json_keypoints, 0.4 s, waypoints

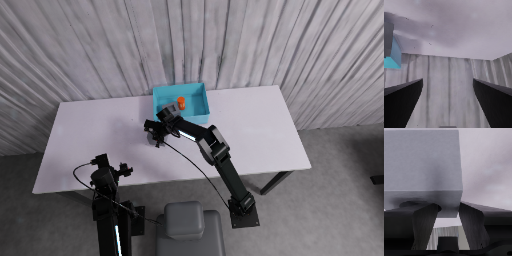R 391 149 117, 15 62 -77, -96 26 3, 26. L 193 305 223, 79 21 -58, -26 96 -1, 64. Camera -150 -35 1072, 52 -2 -86, -7 -100 -2
{"right": {"points": [373.8, 74.6, 209.1, 413.5, 143.4, 116.2, 369.0, 155.6, 117.7]}, "left": {"points": [98.2, 279.3, 292.2, 182.0, 345.0, 222.8, 204.1, 264.3, 223.5]}}

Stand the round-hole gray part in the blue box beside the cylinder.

{"right": {"points": [375.9, 58.3, 309.6, 420.7, 123.3, 218.6, 403.0, 132.6, 218.8]}, "left": {"points": [101.6, 281.3, 278.4, 188.9, 351.3, 218.0, 213.0, 270.8, 218.0]}}
